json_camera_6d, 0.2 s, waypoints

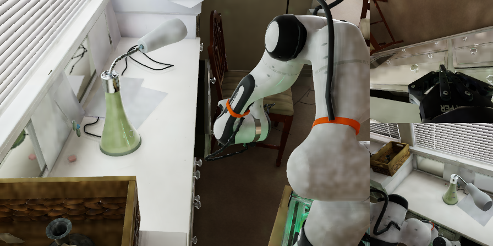R 145 83 1399, -21 54 82, -36 73 -58, 0. Camera 785, 0 -79 -62
{"arm": {"position": [0.145, 0.083, 1.399], "rotation": [0.910, 0.413, -0.043, -0.360, 0.734, -0.575], "gripper": 0.000}}

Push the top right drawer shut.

{"arm": {"position": [0.131, 0.060, 1.444], "rotation": [0.909, 0.415, -0.049, -0.362, 0.724, -0.588], "gripper": 0.000}}
